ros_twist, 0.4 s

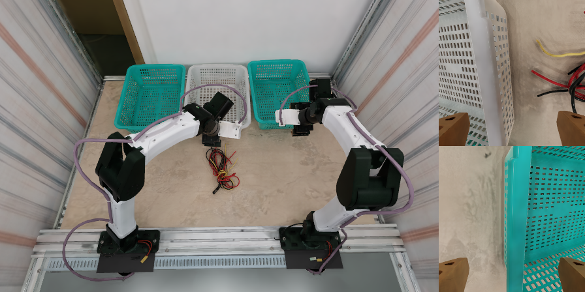R 398 -286 129, 46 16 -88, 88 4 47, 65. L 369 7 113, 43 -14 -89, -89 8 -44, 66. Camera -114 -1 851, 49 0 -87, -2 -100 -1

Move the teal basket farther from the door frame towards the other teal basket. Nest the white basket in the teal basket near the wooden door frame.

right_twist: {linear: {x: -0.019, y: 0.018, z: -0.120}, angular: {x: -0.01, y: 0.11, z: 0.02}}
right_gripper: {position: 0.052}
left_twist: {linear: {x: -0.005, y: 0.005, z: -0.106}, angular: {x: 0.07, y: -0.01, z: -0.01}}
left_gripper: {position: 0.051}
